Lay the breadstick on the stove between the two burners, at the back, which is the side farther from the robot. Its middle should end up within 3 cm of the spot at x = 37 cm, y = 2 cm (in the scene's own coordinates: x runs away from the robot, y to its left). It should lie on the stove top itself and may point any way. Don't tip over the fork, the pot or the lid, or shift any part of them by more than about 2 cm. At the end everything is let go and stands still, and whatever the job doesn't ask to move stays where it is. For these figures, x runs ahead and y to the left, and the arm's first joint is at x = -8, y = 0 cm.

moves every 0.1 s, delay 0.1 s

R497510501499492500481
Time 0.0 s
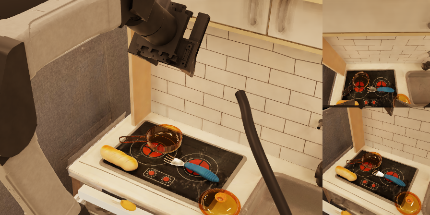C535 R508615448536566566587502451073

R494521502498484499481
R489533500496478500492
R486547495492475501508
R484550495492473501500
R484549496493471501500
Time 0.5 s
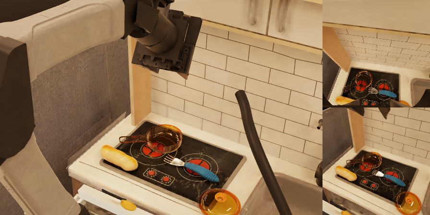C535 R507620450525565572595499468055

R484549496493471501500
R484552495492471501500
R483553495492470501500
R484552494493470501500
R484551494494471501500
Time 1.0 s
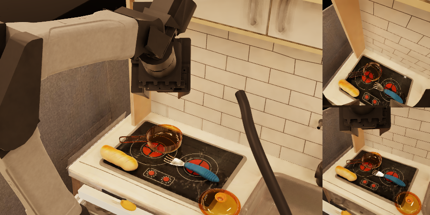C535 R503633451501569572600497501055

R484549494494471501500
R483549494494471501500
R483548492494471501500
R482548490494472502500
R483547490494472502500
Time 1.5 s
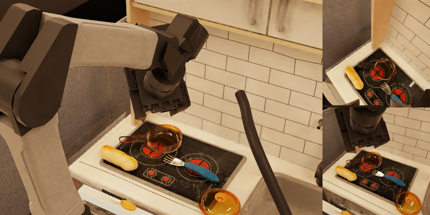C535 R499646452479573565593496535055

R483545491494472502500
R484541493495472501500
R489527497499479500500
R493519502501481499500
R492515503501482499500
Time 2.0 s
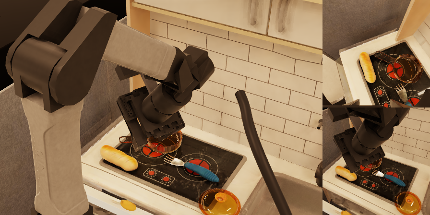C535 R494660449460577550579502561055

R491518502499482500500
R490516500499486501500
R492514501499488501500
R492513501499488501500
R491514501498488501500
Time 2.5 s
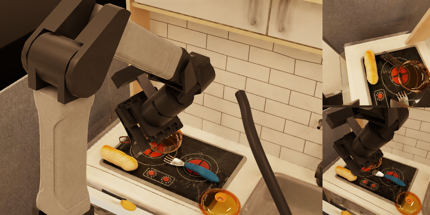C535 R493664450453577543568501573055

R490515500498488501500
R491515500498488501500
R492513499498490501500
R494511498498493501500
R494509497498496502500
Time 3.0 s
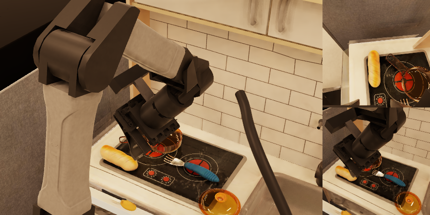C535 R491667451449578536559501581055

R495508497498497502500
R494508497498498502500
R494508497498498502500
R494508496497498502500
R495507496498498502500
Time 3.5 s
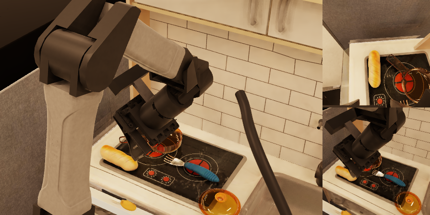C535 R491667451448578536557500582055

R496504497
R498502498
R498501499
R498501498
R498501498
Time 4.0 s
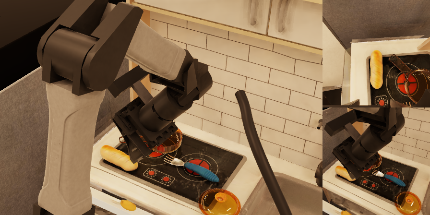C535 R490669451447578534556502583055

R499501499
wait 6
R489508505
R481514511499499500500
R475518511
R480516503496501502500
R488515501496503502500
R493514502497503501500
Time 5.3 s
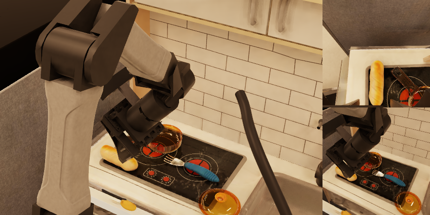C535 R483673456446577533552500585055

R494515503497503501500
R494514501497502501500
R496511499497502501500
R497510499498502500500
R498510500
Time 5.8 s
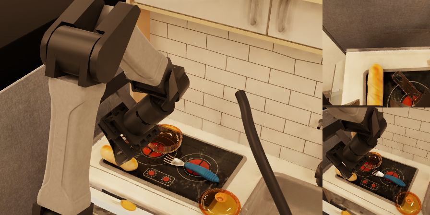C535 R481677459445577533553501585055

R498511500
R498511499497502500500
R498509497497502500500
R499506497
R501504498
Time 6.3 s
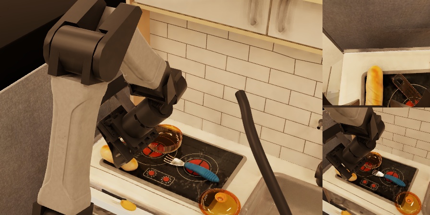C535 R480680460445577532553502585055

R501504497
R501504497
R501503497
R501503497
R501502498
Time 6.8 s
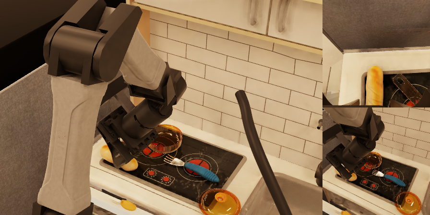C535 R480680460445577532553503584055

R502502499
R501501499
hold
hold
hold
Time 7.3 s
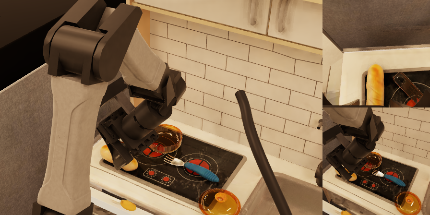C535 R480681459446578532554503584055

R500500500501500500460
R500500500501500500460
R500499500500500500461
R501498501500500500480
R501498501501500500481
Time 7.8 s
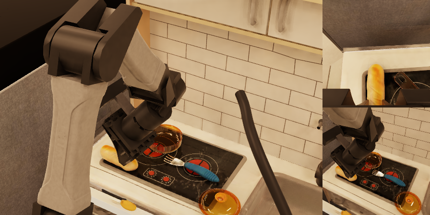C535 R480681459446578532554503584020

R501498501501500500481
R500492499
R499486497
R500478494
R502469494
R507465495504500499490
R511465495505499498490
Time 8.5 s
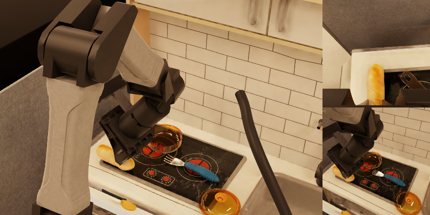C535 R478677455445578529554508584020

R513474501506500498490
R512480508507500497490
R510484511507499497490
R509485511507500498490
R509485512507500498490
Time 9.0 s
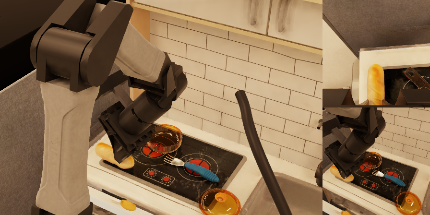C535 R479673451444578527554509584020

R509485512507500498490
R508486511506500498490
R504491507504500499490
R501496502
hold
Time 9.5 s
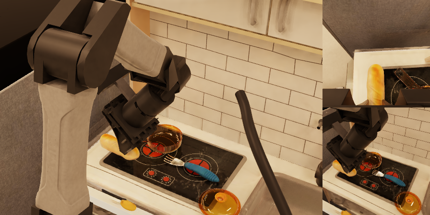C535 R482669454446578532554503584020

hold
hold
hold
R513498503500508500490
R528495506500515500490
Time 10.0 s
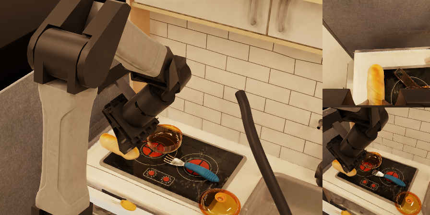C535 R482669454446578532554503584020

R539494511500521500490
R543494515499524500490
R541498515498525501490
R540504513496526502490
R538511511494526503490
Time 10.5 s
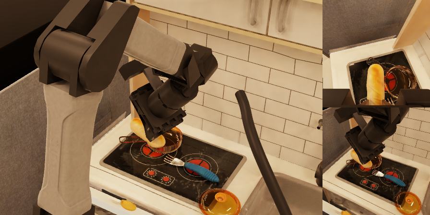C535 R498664460458576550574497568020

R537515510492527503490
R535517510492527503490
R534517510493528503490
R531519509493529503490
R528521507493529504490
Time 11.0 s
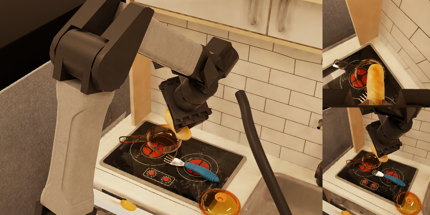C535 R513664466474575560591497542020

R523527505493523504490
R520531504493516504490
R513529501493510503490
R508529499495507502490
R504527499496505500490
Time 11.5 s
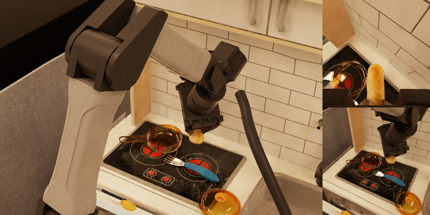C535 R520669469484577562597501523020

R502526497496504501490
R498531493494503502490
R496532492494503503490
R495533491493503503490
R494532489493503503490
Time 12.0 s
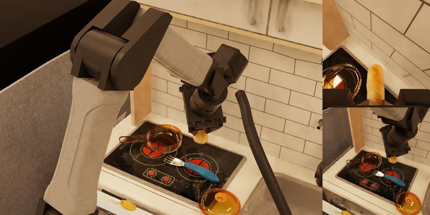C535 R523671472487575565598498522020

R493533488493503503490
R492534488493502503490
R491535487492502503490
R491533487492502504490
R491530487493502503490
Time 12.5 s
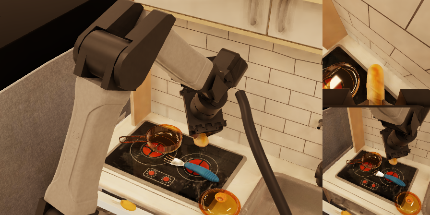C535 R523674472487575565598498522020

R492528488493502503490
R491527488493502503490
R491526488493502503490
R491526488493502503490
R493523489494502503490
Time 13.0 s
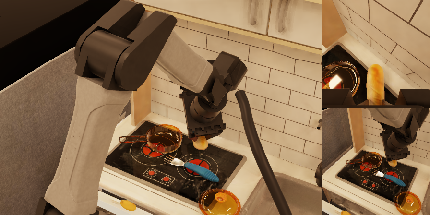C535 R522676471487576563598499521020

R496513493496502502490
R499504498
hold
hold
hold
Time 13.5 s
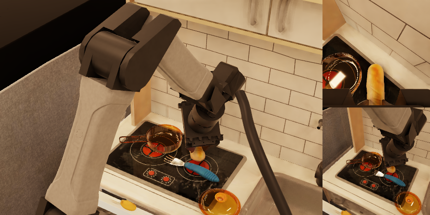C535 R521681468487579560598502519020

hold
R499499501500499500535
R500499501500499500535
R500499501500499500531
R500499501500499500509
R499493499
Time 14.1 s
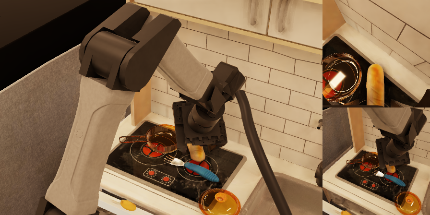C535 R521681468487579560598502518056

R499487496
R502476493
R505465490503500498500
R510453483505499496521
R516448473506500496521
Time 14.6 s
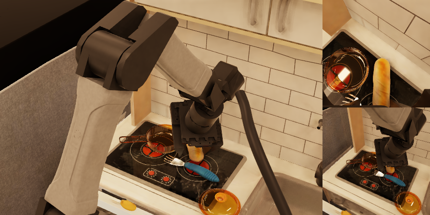C535 R519678464484581556598507519059

R514463478505499497510
R509478490505498498500
R501489498504497499500
R498491500504498500500
R499491500503498500500
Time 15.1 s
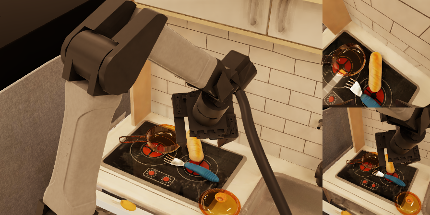C535 R523669458486580558598504518075

R499491500503499500500
R501491500503499499500
R502492500503500499500
R502495500
hold
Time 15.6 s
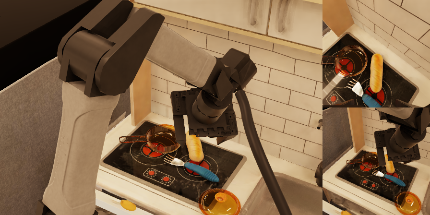C535 R522667458486579560598503519075

hold
hold
hold
hold
hold
hold
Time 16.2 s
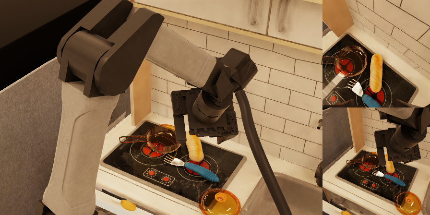C535 R522667458486578560598503519075

hold
hold
hold
hold
hold
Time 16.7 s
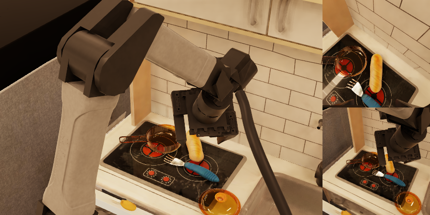C535 R522667458486578560598503519075

hold
hold
hold
hold
hold
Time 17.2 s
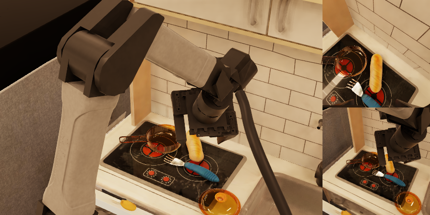C535 R522667458486578560598503519075

done
